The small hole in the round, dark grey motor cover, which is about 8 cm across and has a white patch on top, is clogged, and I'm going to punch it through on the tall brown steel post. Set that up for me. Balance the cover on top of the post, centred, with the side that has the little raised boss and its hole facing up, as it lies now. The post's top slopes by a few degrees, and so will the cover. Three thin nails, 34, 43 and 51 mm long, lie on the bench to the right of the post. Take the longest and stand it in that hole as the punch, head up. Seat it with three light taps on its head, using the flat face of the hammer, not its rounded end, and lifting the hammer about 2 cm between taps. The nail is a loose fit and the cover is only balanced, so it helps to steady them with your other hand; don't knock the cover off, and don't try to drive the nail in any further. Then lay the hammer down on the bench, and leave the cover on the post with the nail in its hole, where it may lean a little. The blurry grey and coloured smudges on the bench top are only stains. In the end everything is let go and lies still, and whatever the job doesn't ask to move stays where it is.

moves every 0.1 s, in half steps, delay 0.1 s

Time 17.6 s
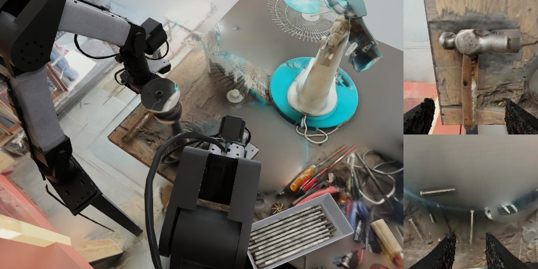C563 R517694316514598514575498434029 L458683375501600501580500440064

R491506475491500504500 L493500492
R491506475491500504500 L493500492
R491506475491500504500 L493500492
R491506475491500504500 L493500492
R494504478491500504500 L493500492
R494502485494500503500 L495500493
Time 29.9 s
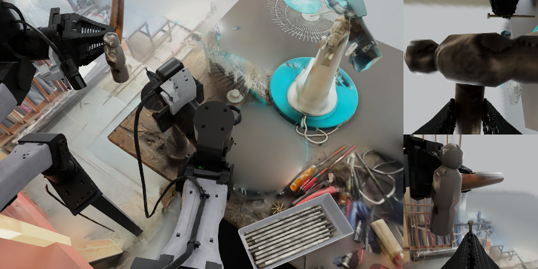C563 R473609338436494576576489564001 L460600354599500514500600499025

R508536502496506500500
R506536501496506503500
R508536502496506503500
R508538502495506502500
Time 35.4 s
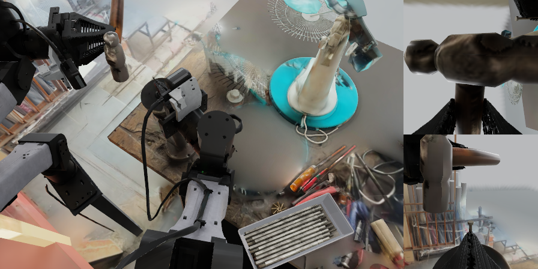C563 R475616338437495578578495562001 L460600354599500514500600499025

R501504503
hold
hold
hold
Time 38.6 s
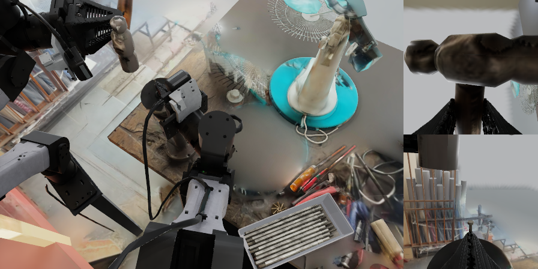C563 R475618339437496578578494563001 L468588349599495511505600501025

R501504498 L527518522498480495490
L508532530499480497490
L502542529499482497490
L500534521504488497490
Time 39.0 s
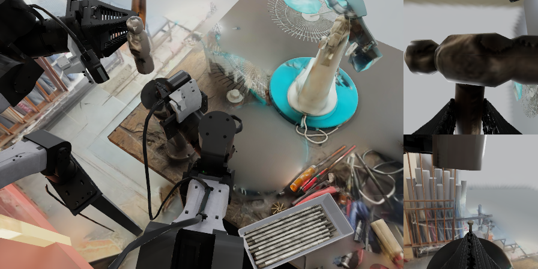C563 R475619339437497578578494563001 L473590350598494516507600498025

L500516512506492497490
L499500506510494494490
L498496503512496495490
L499498502512498495490
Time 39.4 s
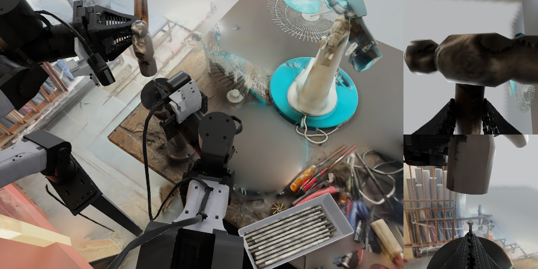C563 R475619339437496578578494563001 L473592351598494519507600497025

L499500502509498496490
L499500502509498496490
L499502502509498496490
L499502502509498496490
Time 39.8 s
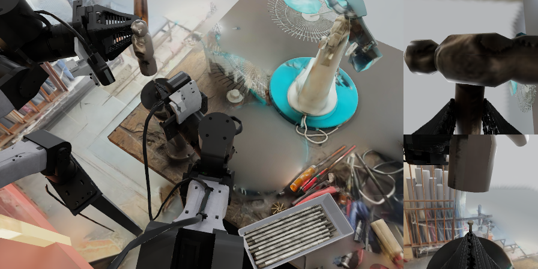C563 R475619339437496578578493563001 L473592351598494519507600497025

R502502501 L503546504509498496490
R500504500 L507592504508498498490
R500504500 L507586504506498497490
L503544502509496496490
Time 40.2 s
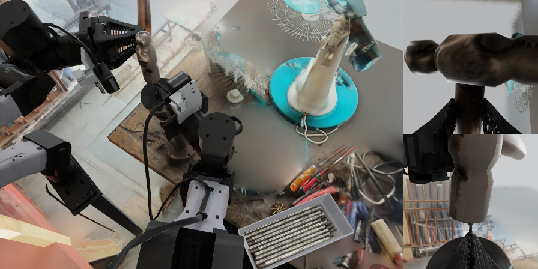C563 R475619339437496578578493563001 L474599351598493519508600498025

L498482495509498500490
L494442494
L493446496
L494454494507498499490
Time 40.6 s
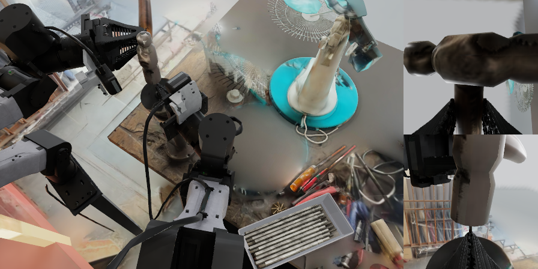C563 R475619339437496578578493563001 L474597351598492519508600498025

L493484496507498499490
L496502500
L501542503
L504582505507500499490
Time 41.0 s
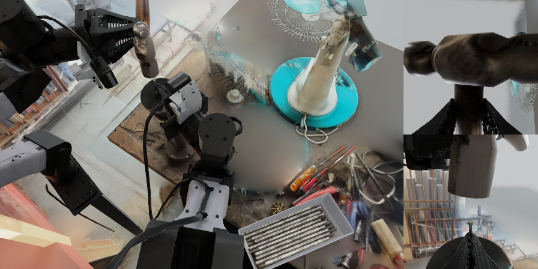C563 R475619339437496578578493563001 L474593351598492519508600498025

L502578505507498499490
L501546503508498498490
L497480496509500500490
L493438492506500501490
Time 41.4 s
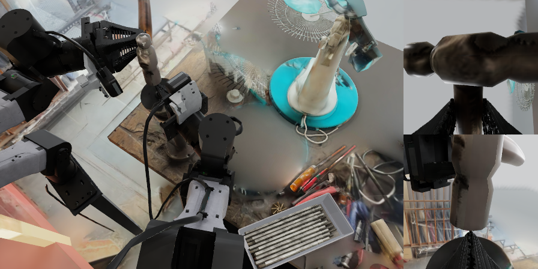C563 R475619339437496578578493563001 L474600351598491520510600499025

L495440493
L495452493509502500490
L495484493507502499490
L496502495
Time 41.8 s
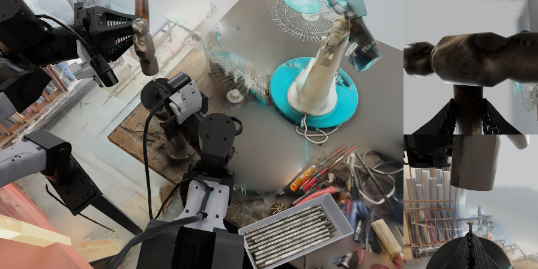C563 R475619339437496578578493563001 L474592351598491520509600499025

L501542498
L504584500507502499490
L504580500507502499490
L500548500508500498490
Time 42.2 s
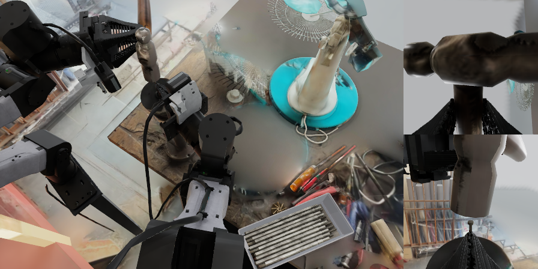C563 R475619338437496577578493563001 L474599352598492521509600498025

L497478494509502500490
L492436489506502501490
L494440490505502503490
L495452488509502500490
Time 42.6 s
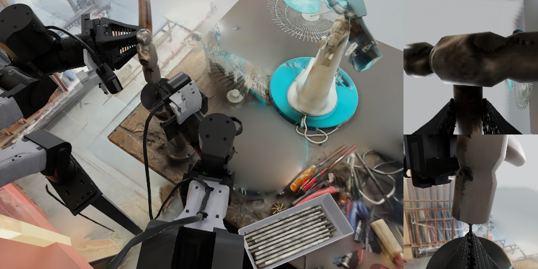C563 R475619338437496577578493563001 L474597352597492521508600498025

L497484489509502500490
L498504492
L497500494506502501490
L497494494507502499490
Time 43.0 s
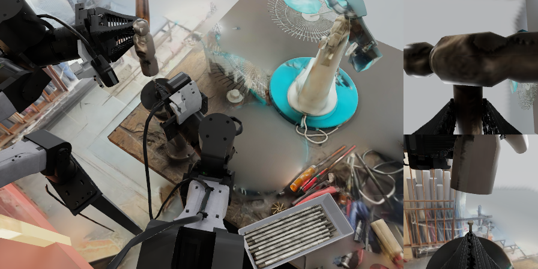C563 R475619338437496577577493563001 L474593352597493521508600498025

L497492494510502499490
L498490492510502499490
L496490491511502497490
L495490493511502497490
L495490493511502497490
L496490491511502497490
L499490490511504497490
L499490490511502497490
L496490491511502497490
L495490493511502497490
L496490491511502497490
L496490491511502497490
L496490491511502497490
L495490493511502497490
L496490491511502497490
L496490491511502497490
L496490491511502497490
L496490491511502497490
L496490491511502497490
R500490500 L486486513493498501490
R498480499 L473482535475492504490
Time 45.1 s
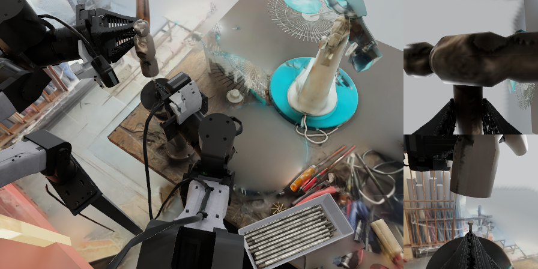C563 R475619338437496577577493563001 L474594352598494521507600496025

R498474499500500500530 L459484560449488508490
R498470499500502500530 L453488572432484510490
R511452485504502500518 L454514566418486511490
R522436473510502499500 L459540557408486512490
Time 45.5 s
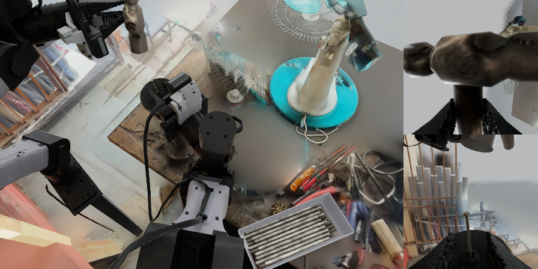C563 R475621338437500578578498563030 L467590364594504533505597475025

R536428452513500498500 L461566545405480513490
R550420432518500496500 L463582537406476516490
R553426415518496496500 L465602529410468518490
R548434407516492495500 L464616528410464521490
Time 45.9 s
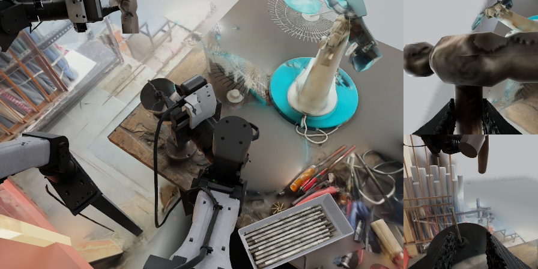C563 R485616332441501581581500559030 L460600376586531540505573432025

R532444419516490495500 L464626523412460522490
R516450431515488494500 L468626521412458522490
R497458452516488493500 L472622514415458521490
R491460467516488493500 L477616508418456520490
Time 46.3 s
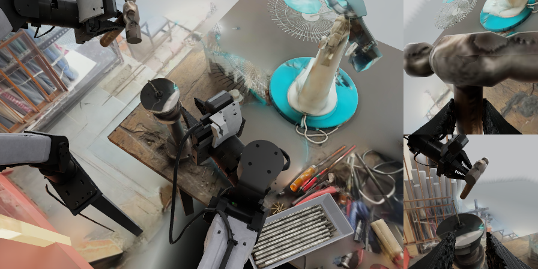C563 R492614324441500581581501559030 L455618381572557539514543411025

R488460477517490491500 L489616496424454524490
R490460481518494492500 L493618487430452527490
R491460483518496492500 L499624477436446535490
R493460484518496492500 L500630472440440542490
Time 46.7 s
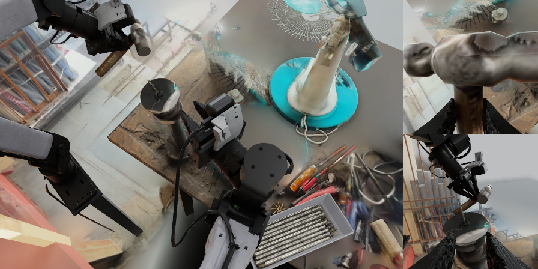C563 R491614322439500579579502561030 L453638383552580529532513406025

R493458484519496490500 L501636462443436548490
R493458484519496490500 L499642453443434553490
R493458484520496488500 L495646447444430555490
R493458484520496488500 L492642445444430558490
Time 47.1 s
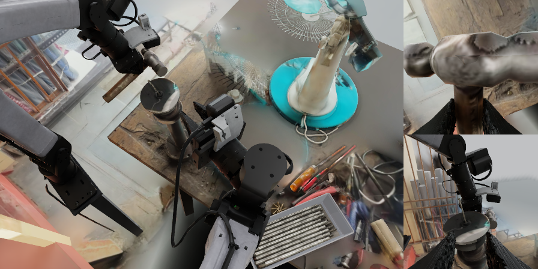C563 R491614322439500579579503561030 L458662378520597512557499418025

R493458484520496488500 L488636452454438552490
R493458484520496488500 L483634453461448545490
R493458484520496488500 L474626460474464529490
R493460487519498490500 L474618465482478520490
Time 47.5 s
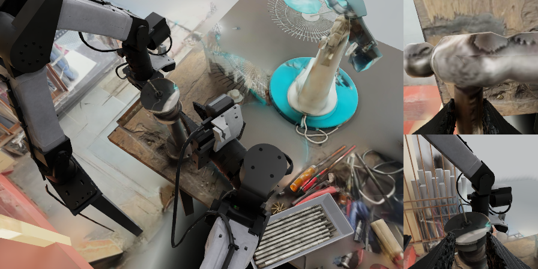C563 R491613321438499579579502562030 L460684375498600496576499435025

R496466491517498491500 L476596470489488512490
R497478496512500495500 L472584464488494509490
R501486498509500496500 L466576454485498510490
R501486498507500495500 L464570450484500512490
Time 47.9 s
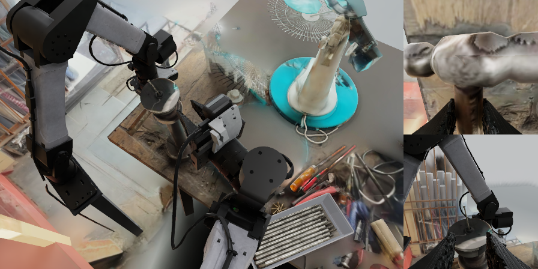C563 R490610320438497578578497562030 L462696377499600499580500440025

R500490500506500497500 L460564448483500513490
R500490500505500498500 L459560447481500513490
R500490500 L458544444480500514490
R500490500505500498500 L457532441480502514490
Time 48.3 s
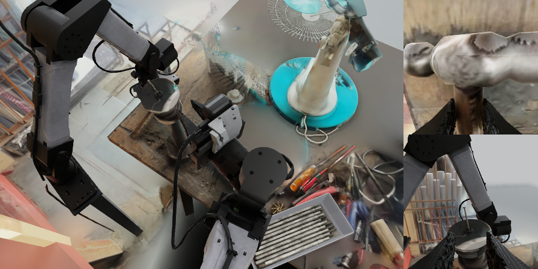C563 R490610320437497578578496562030 L462703378499600500580500440025

R502492501 L457524441480502514540
R502492501 L455524440480502514540
R502492501 L455524438478502515540
R502492501 L452524434477502517513
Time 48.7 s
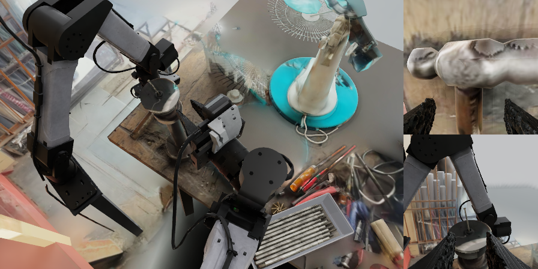C563 R490609320437497578578496563030 L463703379501600502580500440068

R502494501 L450524433477502517507
R502494501 L450524433477502517500
R502494501 L450524433477502517500
R502494501 L449524432477502517500
R502494501 L449524432477502517500
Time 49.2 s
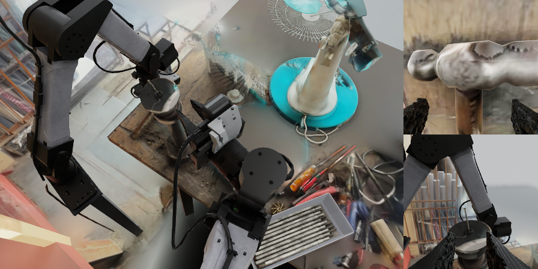C563 R490609320437497578578496563030 L463703379501600502580500440075

R502494501 L455492438477502517500
R502496501 L460460445480502514500
L460422448480502514500
L466388454481502513500
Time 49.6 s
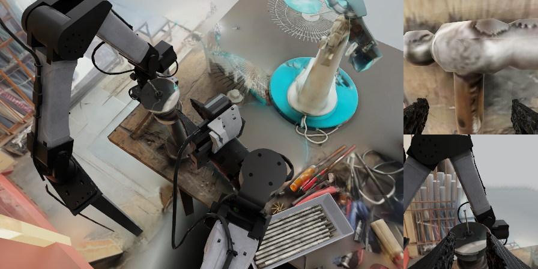C563 R490609320437496578578495563030 L461701376499600499580500440075

L467384456482502511500
L466394454481502513500
L461424446478502515500
L461444443477502517500
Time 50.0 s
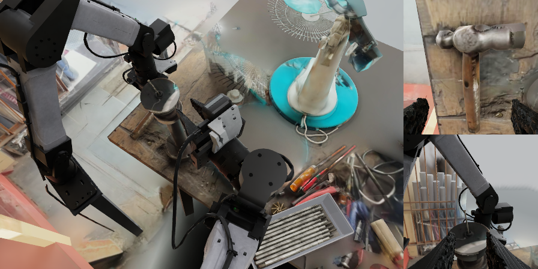C563 R490609320437496578578495563030 L462682378500600501580501440075

L461468446478502515500
L465480448479500513500
L470486456482500511500
L472488459483500509500
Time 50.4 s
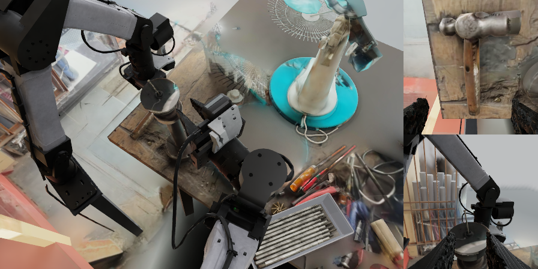C563 R490609320437496578578495563030 L460680376497600498580501440075

L475488463485502510500
L477488464486502508500
L476488466486502508500
L477488464486502508500
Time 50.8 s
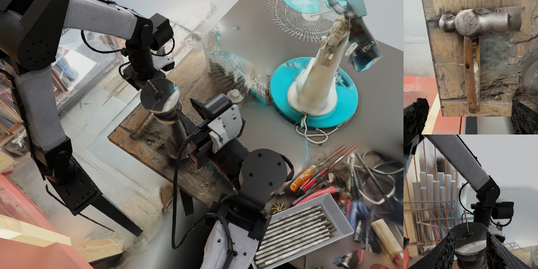C563 R490609320437496578578495563030 L460680375497600497580501440075

L477488464486502508500
L476488466486502508500
L476490466486502508500
L476488466486502508500
L476490466486502508500
L477488467486500508500
L477488467486502508500
L476490466486502508500
L477490464486502508500
L477490464486500508500
L477490464486500508500
L477490464486502508500
L477490464486502508500
L477490464486502508500
L477490464486502508500
L475490463486502508500
L477492467488502509500
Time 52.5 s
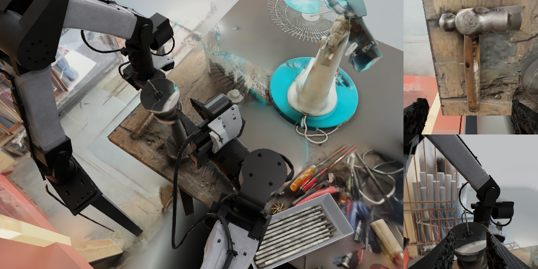C563 R490609320437496578578495563030 L460679375496600497580501440075

L480496470489502508500
L481500473489500508500
L482500474490500506500
L481500476490500506500
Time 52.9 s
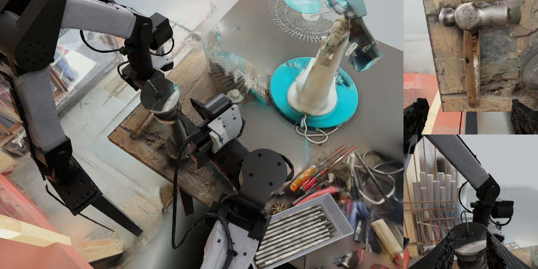C563 R490609320437496578578495563030 L459678374496600496580501440075

L483500477490500506500
L483500477490500506500
L483500477490500506500
L483500477490500506500
L483500477490500506500
L485500478493500505500
L488500484494500503500
L491500488
